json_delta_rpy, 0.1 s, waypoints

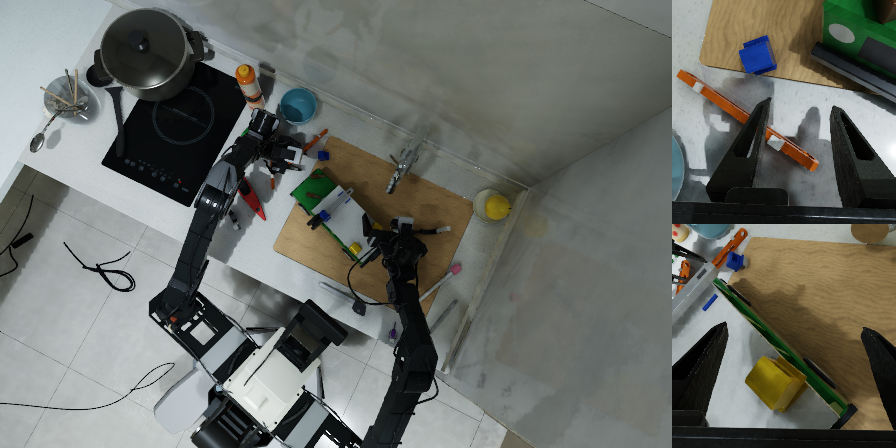R 493 54 137, 51 70 -50, 59 -71 -39, 93. L 490 354 47, 43 -57 -70, -89 -42 -20, 40. Camera 237 8 1458, 12 10 -99, 65 -76 1

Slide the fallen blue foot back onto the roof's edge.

{"right": {"position": {"x": 0.4, "y": 0.1, "z": 0.2}, "rotation": {"roll": 0.0, "pitch": -0.2, "yaw": 0.0}}, "left": {"position": {"x": 7.2, "y": 0.2, "z": -3.5}, "rotation": {"roll": -4.1, "pitch": 0.3, "yaw": 2.8}, "grip": 0.44}}
